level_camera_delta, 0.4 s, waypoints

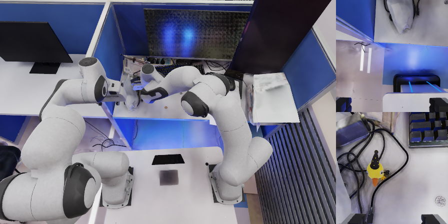R -150 1015 757, -12 97 23, 98 8 16, 53. L -312 787 497, 0 100 -5, 100 0 2, 78. Camera 1115, -1 87 49, 100 1 0

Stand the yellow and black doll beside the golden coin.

R464508536510494502499
